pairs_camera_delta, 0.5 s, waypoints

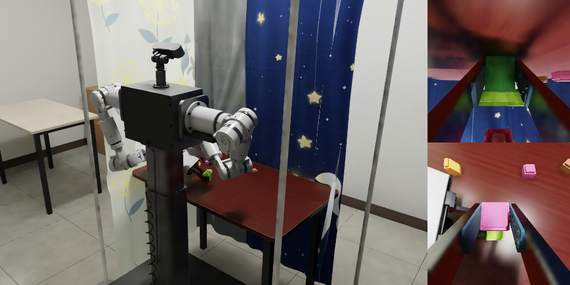R -32 104 2009, 22 51 83, 94 12 -32, 31. L -44 189 2046, 78 62 -7, 35 -33 88, 31. Camera 895, 0 -94 -34

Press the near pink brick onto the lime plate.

R: position x=-2 y=+31 z=+12 rotation rx=+0.0 ry=-0.2 rz=-0.9 grip=-31 | L: grip=-31
